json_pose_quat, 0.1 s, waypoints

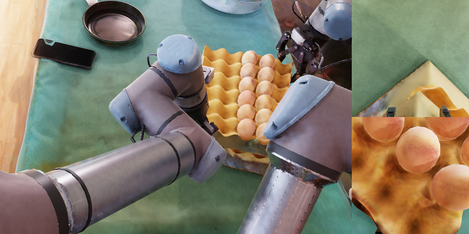R 757 -545 138, -2 18 -98, 89 44 7, 63. L 556 -257 133, 11 -35 -93, 86 51 -10, 50. Camera 18 3 909, 58 -21 -79, -12 -98 17
{"right": {"position": [0.757, -0.545, 0.138], "rotation": [0.055, -0.522, -0.848, -0.073], "gripper": 0.063}, "left": {"position": [0.556, -0.257, 0.133], "rotation": [0.135, 0.478, 0.858, -0.131], "gripper": 0.050}}

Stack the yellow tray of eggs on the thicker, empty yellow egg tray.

{"right": {"position": [0.755, -0.543, 0.139], "rotation": [0.057, -0.517, -0.851, -0.073], "gripper": 0.088}, "left": {"position": [0.555, -0.257, 0.133], "rotation": [0.137, 0.475, 0.860, -0.128], "gripper": 0.088}}
